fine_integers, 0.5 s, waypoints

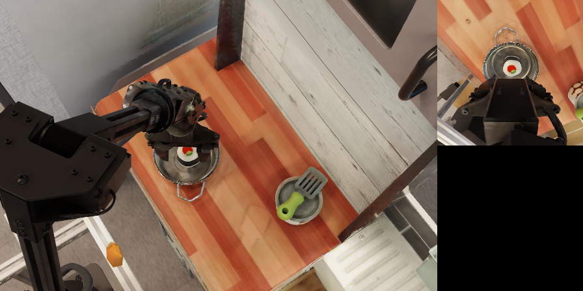R 228 149 64, -1 -1 -100, 84 -55 0, 43. Camera 115 -129 848, 19 31 -93, 85 -52 0
22833,14868,6408,27587,14906,-171,4342

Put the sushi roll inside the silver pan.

22446,14792,9740,27604,14959,51,4370
